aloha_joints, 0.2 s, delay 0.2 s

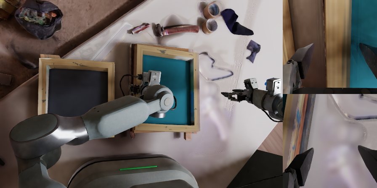R joints 20 3 -91 101 87 -37 4, 364 -459 213, 25 5 -97, 21 -98 0, 70. L joints 26 -72 50 -88 -111 19 -74, 386 -28 107, 23 -3 -97, -4 -100 2, 69. Camera 294 198 940, 7 -28 -96, 0 -96 28
[0.448, -1.253, 0.867, -1.535, -1.942, 0.330, -1.283, 0.68, 0.354, 0.055, -1.581, 1.760, 1.511, -0.643, 0.078, 0.69]

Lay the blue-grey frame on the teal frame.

[0.429, -1.241, 0.848, -1.599, -1.990, 0.335, -1.355, 0.69, 0.341, 0.092, -1.585, 1.836, 1.613, -0.622, 0.226, 0.69]
